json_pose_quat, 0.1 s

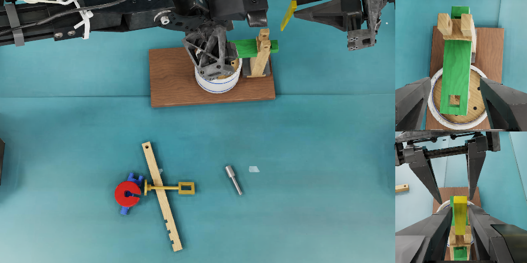R 205 -153 250, -3 95 -33, 100 3 1, 11. L 194 -53 163, 17 -52 -83, -98 -15 -10, 44. Camera -157 4 837, 27 0 -96, 0 -100 0
{"right": {"position": [0.205, -0.153, 0.250], "rotation": [0.414, -0.564, -0.588, -0.407], "gripper": 0.011}, "left": {"position": [0.194, -0.053, 0.163], "rotation": [0.149, 0.719, -0.633, 0.246], "gripper": 0.044}}

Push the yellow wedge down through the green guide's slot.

{"right": {"position": [0.207, -0.150, 0.216], "rotation": [0.424, -0.561, -0.597, -0.386], "gripper": 0.000}, "left": {"position": [0.170, -0.062, 0.160], "rotation": [0.030, 0.707, -0.630, 0.319], "gripper": 0.045}}
